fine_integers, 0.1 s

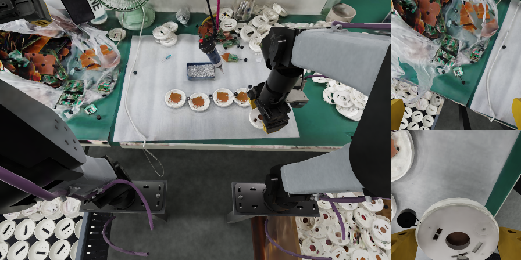R 211 -170 271, -2 0 -100, -94 -34 2, 64. L 237 343 523, 44 18 -88, 40 -92 1, 93. Camera -85 9 768, 45 1 -89, 2 -100 0
21141,-16954,27084,25633,-17961,-205,6413,23720,34282,52259,-28982,-6096,-7409,9300

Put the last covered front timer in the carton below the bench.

20134,-20515,27679,26036,-17440,-116,5104,23692,34300,52262,-28977,-6097,-7410,9300
